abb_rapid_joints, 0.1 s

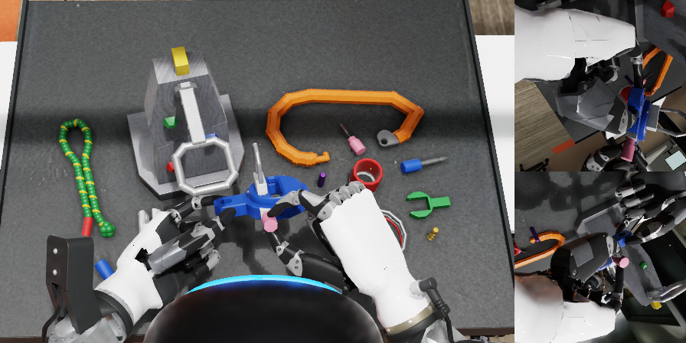R joints -7 -43 39 3 -30 -29 -44, 267 -21 161, 34 90 -27, 68 -3 73, 13, tips 5 87 180, -5 117 177, -14 82 116, -32 84 115, -51 89 116. L joints 2 4 7 -15 -30 43 -19, 298 23 128, 47 -82 32, -69 -12 71, 26, tips -2 -79 182, -12 -122 179, -21 -81 116, -38 -83 114, -56 -87 113. Camera 2 17 861, 42 -3 -91, -1 -100 3
T_ROB_R: MoveAbsJ [-7.0,-43.3,38.9,3.4,-29.6,-28.9,-44.0], vmax, fine, tool0;
T_ROB_R: g_MoveTo 12.5;
T_ROB_R: Set_thumb [5.3,87.4,179.8];
T_ROB_R: Set_index [-5.3,117.3,177.2];
T_ROB_R: Set_middle [-14.4,81.6,115.9];
T_ROB_R: Set_ring [-32.0,83.7,114.9];
T_ROB_R: Set_little [-50.6,88.6,116.1];
T_ROB_L: MoveAbsJ [2.5,4.1,6.8,-14.5,-29.8,43.3,-18.6], vmax, fine, tool0;
T_ROB_L: g_MoveTo 25.7;
T_ROB_L: Set_thumb [-2.5,-78.5,182.4];
T_ROB_L: Set_index [-12.2,-121.7,178.8];
T_ROB_L: Set_middle [-20.9,-81.1,115.9];
T_ROB_L: Set_ring [-37.7,-82.6,113.7];
T_ROB_L: Set_little [-55.7,-87.2,112.7];

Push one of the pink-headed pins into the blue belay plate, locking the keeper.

T_ROB_R: MoveAbsJ [-5.7,-44.0,38.6,1.1,-29.3,-27.4,-43.6], vmax, fine, tool0;
T_ROB_R: g_MoveTo 0.0;
T_ROB_R: Set_thumb [5.3,87.0,179.9];
T_ROB_R: Set_index [-5.3,117.1,177.1];
T_ROB_R: Set_middle [-14.4,81.7,115.7];
T_ROB_L: MoveAbsJ [2.5,4.1,6.5,-14.5,-29.7,43.4,-18.7], vmax, fine, tool0;
T_ROB_L: g_MoveTo 0.0;
T_ROB_L: Set_thumb [-2.4,-77.9,182.6];
T_ROB_L: Set_index [-12.2,-120.9,178.6];
